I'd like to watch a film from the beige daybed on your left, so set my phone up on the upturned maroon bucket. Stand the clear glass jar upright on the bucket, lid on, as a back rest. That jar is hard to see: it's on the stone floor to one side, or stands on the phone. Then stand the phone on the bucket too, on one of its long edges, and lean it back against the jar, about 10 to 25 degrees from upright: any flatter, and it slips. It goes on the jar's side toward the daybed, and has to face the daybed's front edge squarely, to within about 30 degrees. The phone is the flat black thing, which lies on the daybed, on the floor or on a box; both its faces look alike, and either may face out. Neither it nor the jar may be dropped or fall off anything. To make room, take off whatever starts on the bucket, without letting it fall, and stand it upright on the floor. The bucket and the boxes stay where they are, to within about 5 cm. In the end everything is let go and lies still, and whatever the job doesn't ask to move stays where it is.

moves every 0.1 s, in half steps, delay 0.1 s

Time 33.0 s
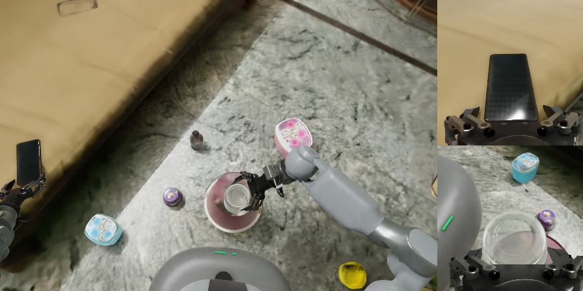C568 R516766301441579482474503597096e621694248 L343737316482565574597499525096e371660177

L500500500
L500500500
hold
hold
L498500498500500500488
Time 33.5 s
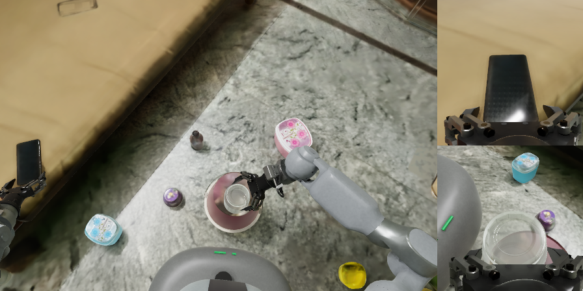C568 R516766301441579482474503597096e621694248 L343737316482565574597499525096e371661178

L499498496500500500488
L499498496500500500460
L501500496500500500460
L501502496500500500460
L501502496500500500460
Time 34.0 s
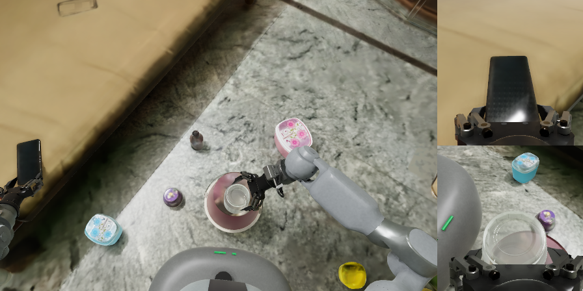C568 R516766301441579482474503597096e621694248 L343736316482565574597499525078e371660178

L500502498500500500460
L500478498
L500454498
L500442502
L501448506
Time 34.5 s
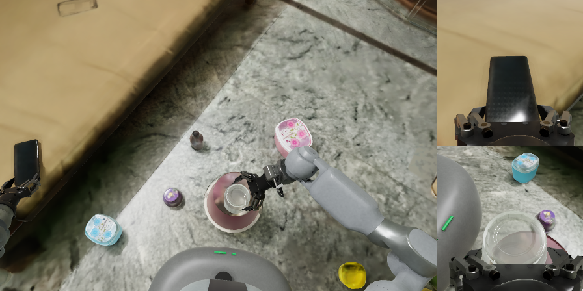C568 R516766301441579482474503597096e621694248 L343730315482565573597499525079e372660176

L501470504e502486498
L501486504e500486500
L500496502
L501494506
L501494506
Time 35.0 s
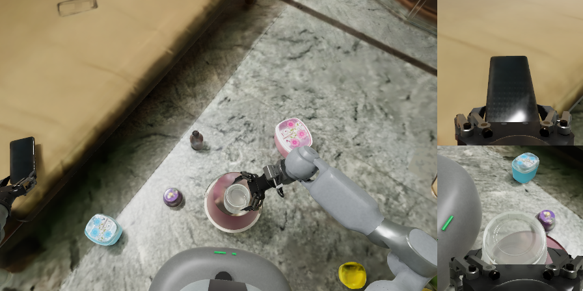C568 R516766301441579482474503597096e621694248 L343727315482566573597499525079e372658175

L501494504
L500494502
L500496502
hold
hold
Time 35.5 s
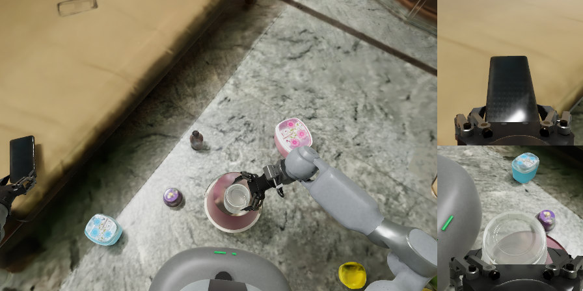C568 R516766301441579482474503597096e621693248 L343727316482565574597499525079e372658175

hold
R517480505 L522478498499504492490
R534460511 L546454497497508484490
R541450518 L558448497497510482490
R539452516 L564458496497512482490e507474491
R536454512 L566466493497512482490e505468495
R524470510 L539480494498508490490
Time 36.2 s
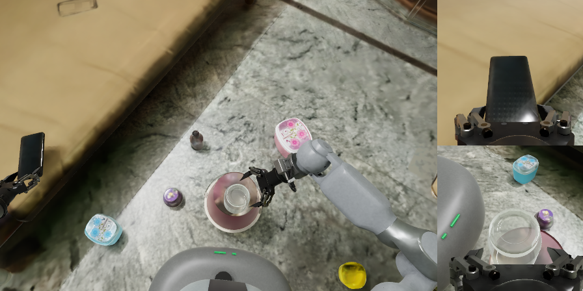C568 R525756303441579481474503596096e625688247 L357716315499568573597484516079e373655173

R524468510e514464498 L544494495498506490490
R528460508e516456497 L562506492495508485490
R539454514 L578506492495512481490e500484502
R527472506 L552504496498508486490e500482502
R524468508 L550512494498508488490
